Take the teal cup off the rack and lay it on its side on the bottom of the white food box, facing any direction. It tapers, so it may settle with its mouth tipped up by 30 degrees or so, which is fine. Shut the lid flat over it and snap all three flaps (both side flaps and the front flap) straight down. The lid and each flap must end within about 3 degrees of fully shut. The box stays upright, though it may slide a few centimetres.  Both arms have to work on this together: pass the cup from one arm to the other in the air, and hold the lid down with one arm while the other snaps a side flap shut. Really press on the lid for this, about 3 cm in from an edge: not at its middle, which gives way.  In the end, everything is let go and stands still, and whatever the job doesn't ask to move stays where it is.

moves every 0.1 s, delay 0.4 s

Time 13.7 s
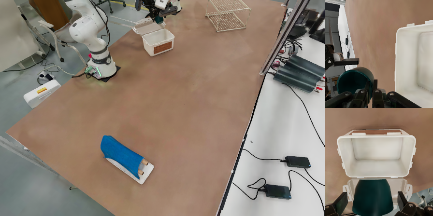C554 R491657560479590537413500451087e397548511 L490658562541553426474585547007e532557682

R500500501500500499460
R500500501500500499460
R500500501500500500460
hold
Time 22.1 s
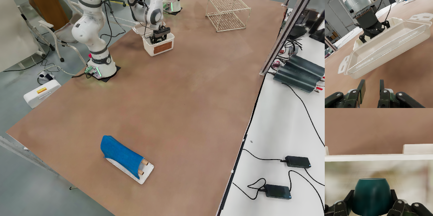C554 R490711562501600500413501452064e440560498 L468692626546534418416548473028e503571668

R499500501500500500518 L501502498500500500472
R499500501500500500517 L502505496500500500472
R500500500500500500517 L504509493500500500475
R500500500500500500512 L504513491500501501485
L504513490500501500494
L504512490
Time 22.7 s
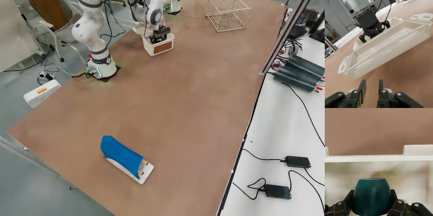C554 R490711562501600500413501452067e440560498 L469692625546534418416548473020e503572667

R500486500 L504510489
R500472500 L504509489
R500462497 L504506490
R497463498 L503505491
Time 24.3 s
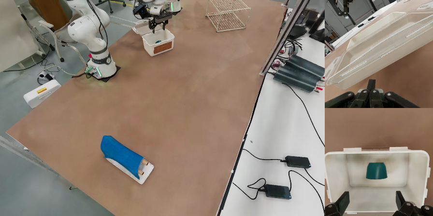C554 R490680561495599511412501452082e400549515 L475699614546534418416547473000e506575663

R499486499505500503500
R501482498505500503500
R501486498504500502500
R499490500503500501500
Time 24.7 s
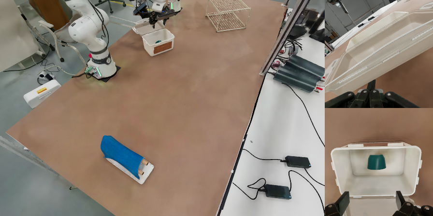C554 R491670560488597522412500452082e396549516 L476699612546534418416547473000e508575663

R499491499502500501500
R500491499502500502500
R500492500502499502500
R500492499503499501500
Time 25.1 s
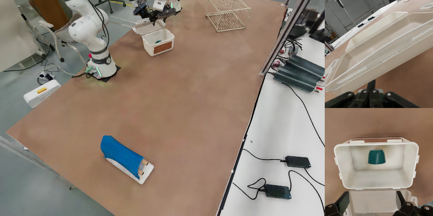C554 R491664560485595529412500452082e395549515 L476699611546534418416547473000e508575663

R500494499
R500496499
R499498500
hold
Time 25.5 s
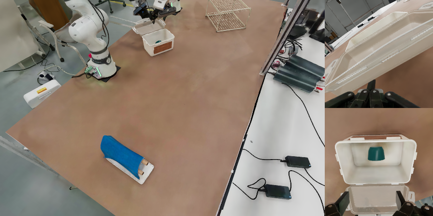C554 R491661560483593532412500452082e394549515 L476699611545534418416548473000e507575663

hold
hold
R499499500503502500460 L499491501501499502500
R499498501507503500460 L499481501502499503500
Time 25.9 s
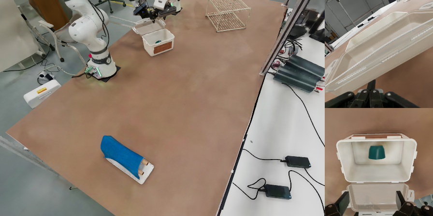C554 R491660560483593533413501451082e394549515 L476699611545534418416548473000e508575663

R499498501510504499460 L500468501505498506500
R499497501511505499460 L502464500507498508500
R499498501507503499460 L503476500505499506500
R499498502507503499460 L504477497505498506500
R500497503510504499461 L504476497506497508500
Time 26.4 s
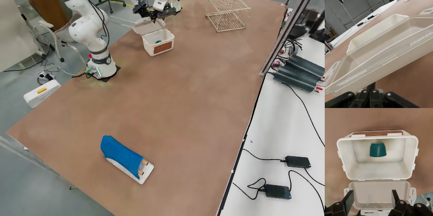C554 R491659560484590540411504455063e393549515 L475695611545537419415545473000e510570667

R499499500508503499471 L504475494505498506500
R499499500508503499481 L507476492505499505500
R500496504510504498491 L508480493507497507500
R499498500508503498500 L508479489505498506500
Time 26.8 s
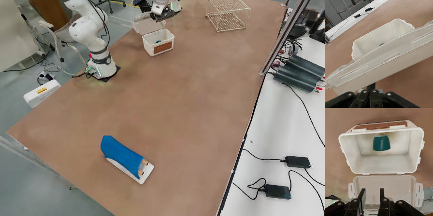C554 R491658561487585552408510461023e391549514 L476684610542549424411537474000e517558682

R498499500507503499500 L508479487505498505500
R500496504510504499500 L509484489507497507500
R499498501508503499500 L510484484506497506500
R499499499508503499500 L512487482506498506500
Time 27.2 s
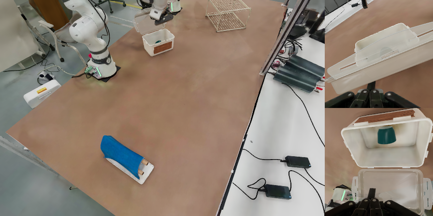C554 R491657561492577563407517468000e390549513 L478673605539559429408530474000e515549704

R500496503510504499500 L512492484508496507500
R499499501508503499500 L511489482506497506500
R499500500507503499500 L512493481506498505500
R501496504509504499500 L511498483507497506500
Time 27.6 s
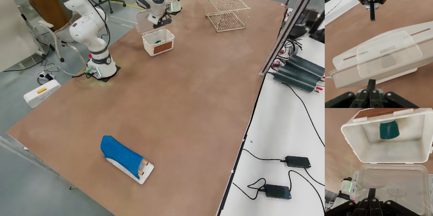C554 R490656562496569572406521475000e389549513 L481665599536567435407524473000e508548718

R499498501508503499500 L512495481506497505500
R505508489503501499500 L512499483506498505500
R512514481 L508503487506497505500
R515520476 L512501481506496505500
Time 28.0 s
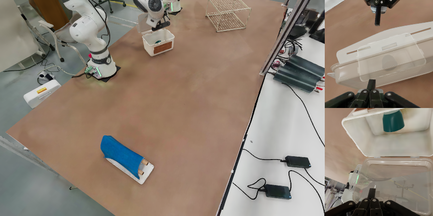C554 R491655563501560580405525483000e390549512 L486662592532575442406518471000e511548715

R513521477 L513505480507497505500
R511522481 L511509483507498505500
R510523483 L512506484507498504500
R510525483 L511511487508498506500
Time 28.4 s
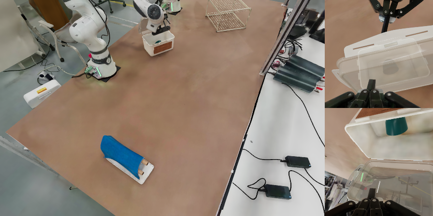C554 R493659557504556583405527486000e395548509 L491660584528582449406512468000e517548708

R510526484 L510515490509497509500
R508528487 L511518492509497509500
R506529489 L510518492509497509500
R505529492 L506518494509497509500
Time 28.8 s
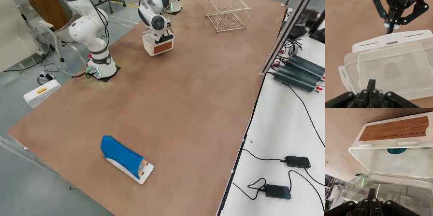C554 R497668549504556583405527486000e408548501 L496662576523588458406508466000e524550698

R505527493 L506516495509497509500
R504525495 L505515498509497509500
R503524497 L503514499509498509500
R502523498 L502513501509498510500
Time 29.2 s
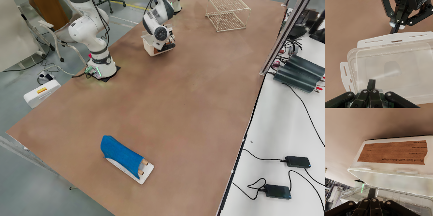C554 R500680544504556583405527486000e421551492 L500669572513595470408500462000e532553689

R501522500 L502513502509497510500
R501519501 L501511504509497509500
R501517501 L499509505509498509500
R501512500 L500506499506499506500
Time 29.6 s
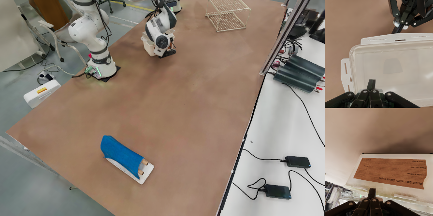C554 R501690542504556583405527486000e430555486 L503675570501598482410493457000e540558682

R502508499 L504505492502500502500
R503501497 L502505495
R504497495 L499505500
R503495494 L499504502
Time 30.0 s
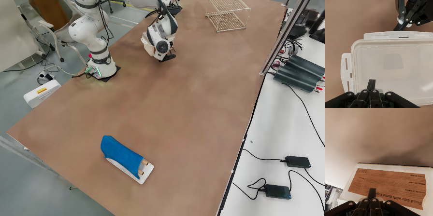C554 R501698542503556583405526486000e436559482 L504680571489599493413487453000e547563677

R503494494 L500505501
R502496495 L500505501
R502496496 L499505501
R502496495 L499505501
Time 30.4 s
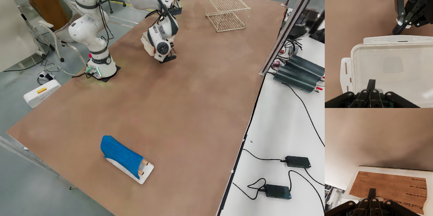C554 R502698541504556583405527486000e438560481 L505681569488599493413487453000e549565675

R501497496 L499505501
R501498497 L499507501
R500498498 L499508501
R501499498 L499508501
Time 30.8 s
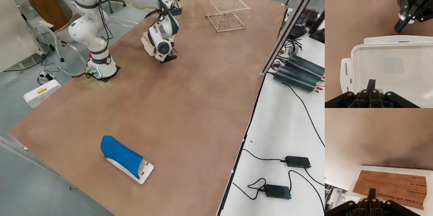C554 R503697539504556583405527486000e436559481 L505682569489599493413487453000e549565675

R500499499 L499508501
L499508501
L499508501
L499508501
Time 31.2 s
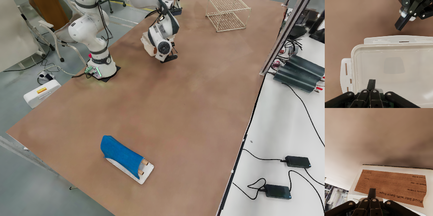C554 R504696538504556583405527486000e436559481 L505682569489599493413487453000e549565675

L499508501
L499508501
L499508501
R500500503 L499508501
R499500507 L499508501
R499500512 L499508501
R499500512 L499508501
R499500509 L499508501
R499500506 L499508501
R498500506 L499508501
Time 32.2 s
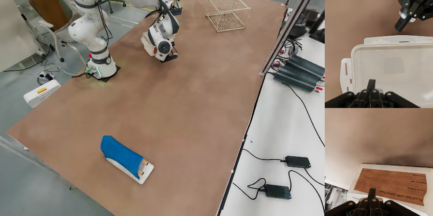C554 R504695539503555583405527486000e436559482 L505682569489599493413487453000e549565675

R497501507 L499508501
R497501507 L499508501
R497500506 L499508501
R497500505 L499508501
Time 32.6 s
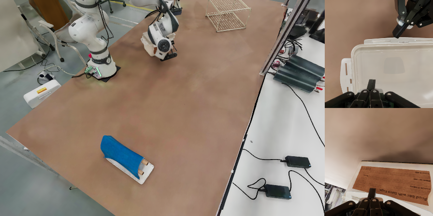C554 R503695543503555583405526486000e436559483 L505682569489599493413487453000e549565675

R497500505 L499508501
R497500505 L499508501
R497500505 L499508501
R497500505 L499508501
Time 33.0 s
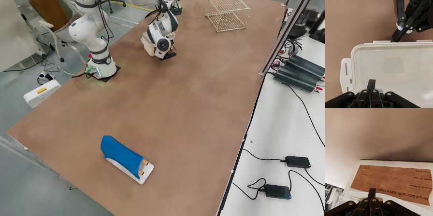C554 R502695545503556583405527486000e436558484 L505682569489599493413487453000e549565675

R497500505 L499508501
R497500505 L499508501
R497500505 L499508501
R497500505 L499508501
R501497499 L499508501
R504495494 L499508501
R497488482497502504500 L499508501
R488484473494504507500 L499508501
R487488484496502504500 L499508501
R482490492495503505500 L499508501
R475493490493505508500 L499508501
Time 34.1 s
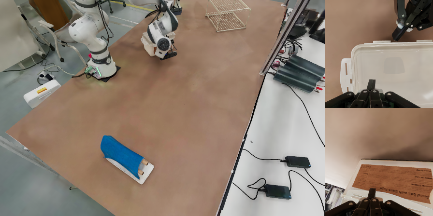C554 R503694543503556583404525487000e434557484 L505682569489599493413487453000e549565675

R471488486491505507500 L499508501
R471485491491506508500 L499508501
R469490494492506510500 L499508501
R472492495493504508500 L499508501
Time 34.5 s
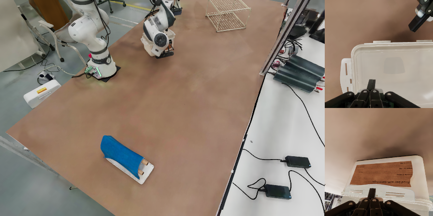C554 R497689536502563578402516490000e423552490 L505682569489599493413487453000e549565675

R473492503492505507500 L499508501
R470494510491506508500 L499508501
R471496512492505507500 L499508501
R475496515493505506500 L499508501
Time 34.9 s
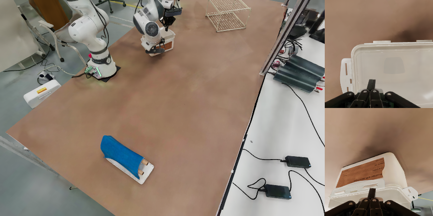C554 R484684531500572569400502498000e405548502 L505682569489599493413487453000e549565675

R475499519494505507500 L499508501
R472500523493505508500 L499508501
R482499516495503504500 L499508501
R484505514495503504500 L499508501
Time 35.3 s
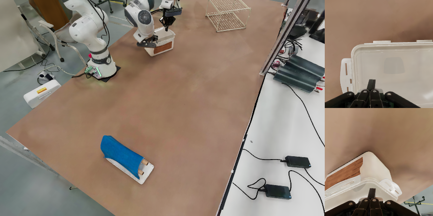C554 R473682535496580561401491506000e387549513 L505682569489599493413487453000e549565675

R481512516495505506500 L499508501
R485510514496503503500 L499508501
R496511506 L499508501
R502515499 L499508501
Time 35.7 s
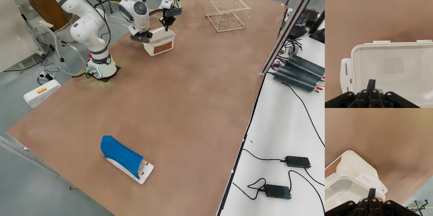C554 R463682542491584554402482512000e373553518 L505682569489599493413487453000e549565675

R502521499 L499508501
R503518501 L499508501
R502509502e514498503 L499508501
R504507503 L499508501
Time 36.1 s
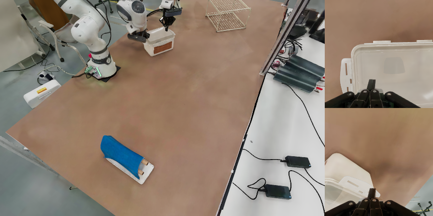C554 R458687546490586550404479517000e371554519 L505682569489599493413487453000e549565675

R507507504 L499508501
R506507503 L499508501
R506504502 L499508501
R506502503 L499508501
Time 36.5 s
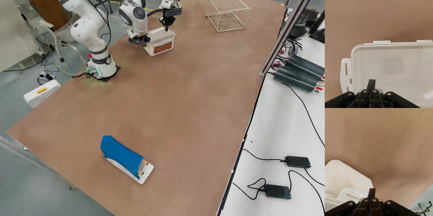C554 R459693546490586550404479517000e382551517 L505682569489599493413487453000e549565675

R506502503 L499508501
R509502504 L499508501
R511502506 L499508501
R500500500500500500500 L499508501
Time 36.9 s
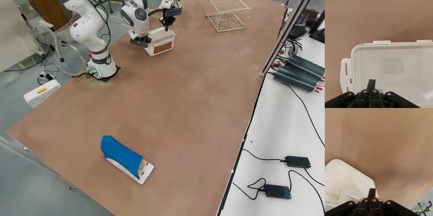C554 R460695547489585551404478516000e386550516 L505682569489599493413487453000e549565675

L499508501
R499499500 L499508501
L499508501
L499508501
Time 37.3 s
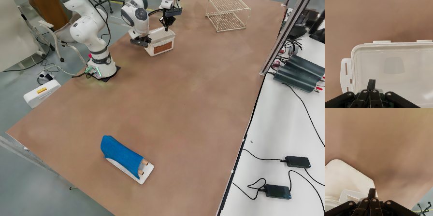C554 R460695547489586551404478516000e387550516 L505682569489599493413487453000e549565675

L499508501
L499508501
L499508501
L499508501
L499508501
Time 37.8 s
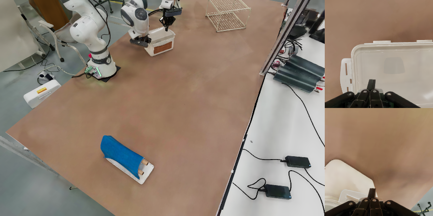C554 R460694547489586551404478516000e386550517 L505682569489599493413487453000e549565675

L499508501
R501501499497500496500 L499508501
R501501499495501493500 L499508501
R499502499492502489500 L499508501
R498502499491502486500 L499508501
R501503500492502487500 L499508501
R502503502494501490500 L499508501
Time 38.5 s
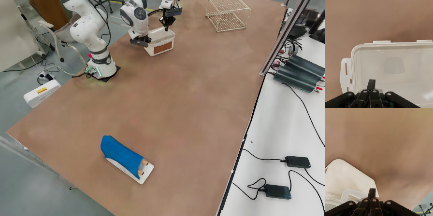C554 R460694546492587549403482517000e383551517 L505682569489599493413487453000e549565675

R506502503497501496500 L499508501
R507502503 L499508501
R507501504 L499508501
R506501503 L499508501
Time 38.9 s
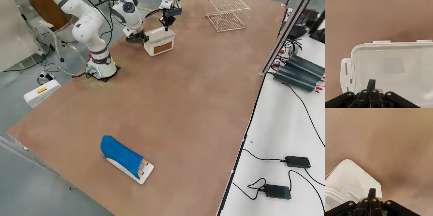C554 R461695546510592538402502520000e368555519 L505682569489599493413487453000e549565675

R507499504 L499508501
R500500500 L499508501
R500500500 L499508501
R498500500 L499508501
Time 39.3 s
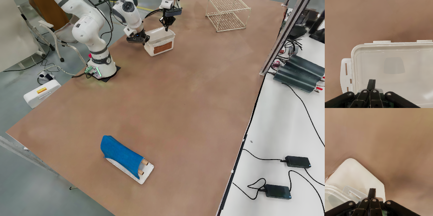C554 R462696547512592537402504520000e370555520 L505682569489599493413487453000e549565675

R497500499 L499508501
R497500498e496501500 L499508501
L499508501
L499508501
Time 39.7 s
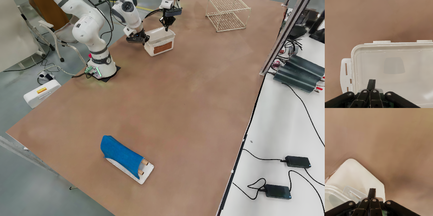C554 R462695546512592537402505520000e368555520 L505682569489599493413487453000e549565675

R501501501 L499508501
R502501502 L499508501
R503501502 L499508501
R504501501 L499508501
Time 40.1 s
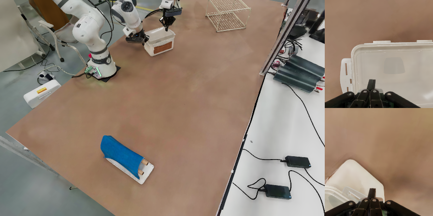C554 R461695546512592537402505520000e367556520 L505682569489599493413487453000e549565675

R502501501 L499508501
L499508501
L499508501
L499508501
L499508501
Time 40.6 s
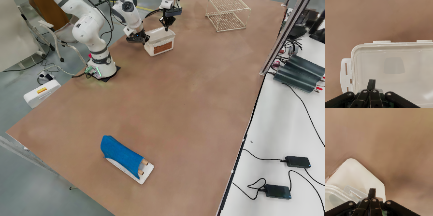C554 R462695546512592537402505521000e369555520 L505682569489599493413487453000e549565675

L499508501
L499508501
L499508501
L499508501
R501500500 L499508501
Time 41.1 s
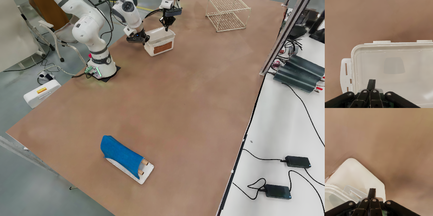C554 R462695547512592537402505520000e369555520 L505682569489599493413487453000e549565675

R503500501 L499508501
R504500502 L499508501
R505499502 L499508501
R505498503 L499508501
R505497503 L499508501
R505497503 L499508501
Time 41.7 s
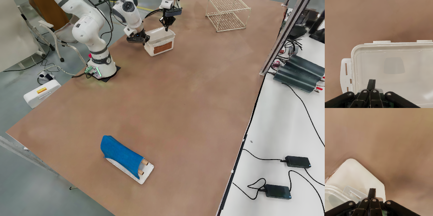C554 R462696547512592536402504520000e370555520 L505682569489599493413487453000e549565675

R505497503 L499508501
R505497503 L499508501
R505497503 L499508501
R505497503 L499508501
R505497503 L499508501
R500495500499498498500 L499508501
R496493496498495498500 L499508501
R491487493495491497500 L500500502
R485484490494489498500 L500492502501499501500
R491478493492487497500 L504492504501494503500
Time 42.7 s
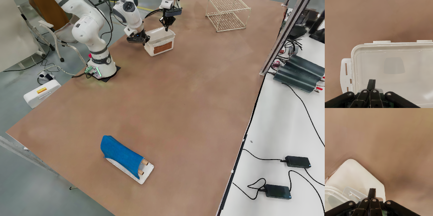C554 R462696546511593536402504519000e369555520 L505682569489599493413487453000e549565675

R498474496491485496500e451536506 L507494507501491505500
R502473500491485497500e471524501 L508501509501490505500
R502473500492485498500 L507503508501490505500
R509481503492486498500 L506501507501491505500
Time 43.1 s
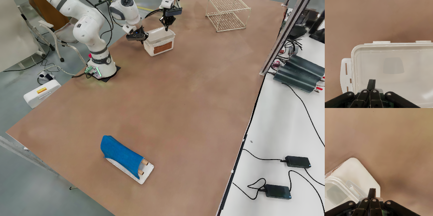C554 R460690544510595530401510504000e356562520 L505681569488599493414486451000e549565675

R515490510493487498500 L506499507501491505500
R521497514493487498500 L508501507501490505500
R523500514493488498500 L507501507501490505500
R520502513493489498500 L506501507501490505500
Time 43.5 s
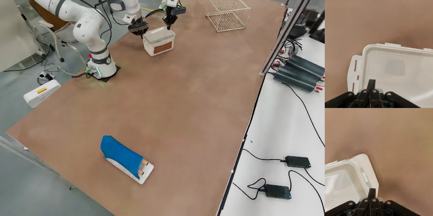C554 R461680544510598519403514480000e343572523 L509680571482598492424481438000e551563679

R519502513493489497500e520496517 L506501508501490505500
R512506507496493498500e513499513 L506501508501491505500
R504510502 L507501508501491505500
R499510499 L507500507501490505500
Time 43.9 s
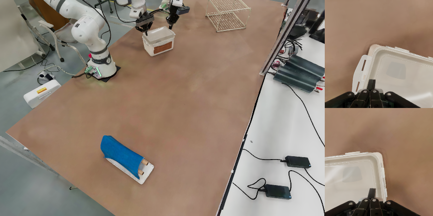C554 R470678549511599510409514460000e351568528 L513681573477597490435477427000e553562682

R499507500 L506500507501490505500
R499505500 L505501507501490505500
R499505500 L507501507501490505500
R499503500 L504505505500494503500
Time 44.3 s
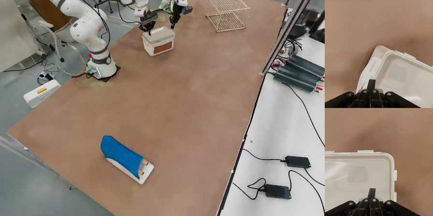C554 R474681552512599506413514452000e357566532 L517681575471595487450473417000e555561685

R499502500 L500508504
R499502500 L497509502500499501500
R499503500 L499508501
R499503500 L501508501501499501500
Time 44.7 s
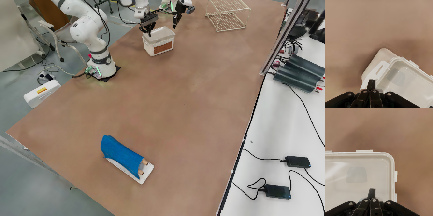C554 R474682552513599506413514452000e359566533 L520682577468593483462471412000e556560687

R499503500e499503504 L500508502
R499504500e499504505 L499508501500499501500
R499504500 L499505501
R499504500 L498503501
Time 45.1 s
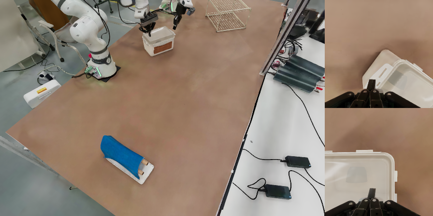C554 R474682552513599506413514452000e359566533 L520684577468593483464471411000e557561687

R499504500
R499504500
R499504500
R499504500
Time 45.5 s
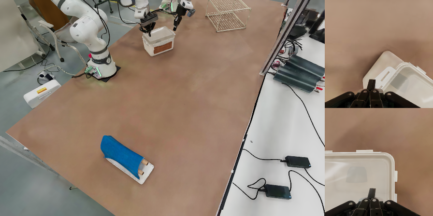C554 R474682552513599506413514452000e358566533 L520687577467593482466471411000e558562686

R499504500
R499504500
R499504500
R499504500
R499504500
R499504500 L500504500
R499504500 L501509500
R499504500 L500516500
R499504500 L500518499
R499504500 L499511499
